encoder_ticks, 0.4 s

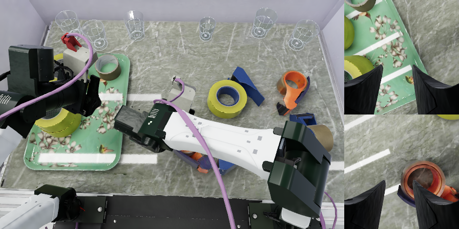R joints 66 114 90 -62 43 87, 239 14 101, 64 -23 -73, -36 -93 -2, 42. L joints -9 62 55 -42 12 13, 276 238 191, 61 -29 -74, -43 -90 -1, 46. Camera -1 2 731, 40 3 -92, 3 -100 -2
2795,3349,3071,1345,2537,3037,42,1942,2754,2679,1575,2180,2192,46

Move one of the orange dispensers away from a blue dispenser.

2799,3349,3066,1327,2557,3040,42,1941,2756,2667,1565,2190,2198,46
